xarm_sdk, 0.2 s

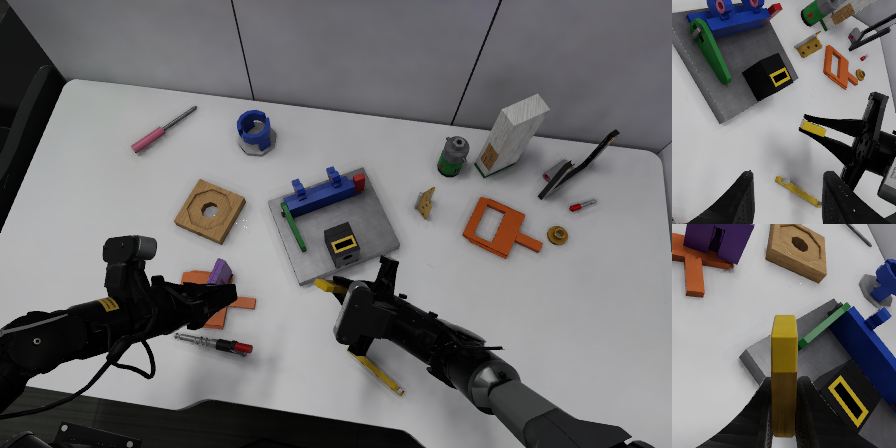R 308 -19 117, 43 72 -54, 87 -18 45, 10. L 243 131 231, 51 -60 -62, -9 -75 66, 35. Camera 101 -46 870, 38 6 -92, 16 -99 0
right.set_servo_cartesian([308.0, -18.8, 117.4, 140.3, -45.2, 108.7])
right.set_gripper_position(85)
left.set_servo_cartesian([243.3, 131.3, 231.0, 133.2, -25.8, 18.1])
left.set_gripper_position(298)

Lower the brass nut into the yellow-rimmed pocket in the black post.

right.set_servo_cartesian([285.3, 5.4, 136.0, 134.7, -49.7, 120.3])
right.set_gripper_position(0)
left.set_servo_cartesian([237.1, 126.9, 234.0, 136.5, -32.3, 10.4])
left.set_gripper_position(288)
